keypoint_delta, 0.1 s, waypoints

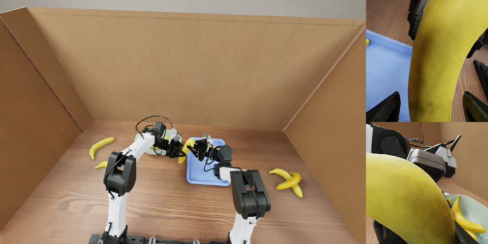R 47 651 455, -93 -10 35, 33 16 93, 34. L 18 699 442, 94 28 -21, -6 -47 -88, 58. Camera 901, 1 72 69, 100 -2 0

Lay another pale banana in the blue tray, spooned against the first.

R501499499510505532488493469 L498502502499495494501501501
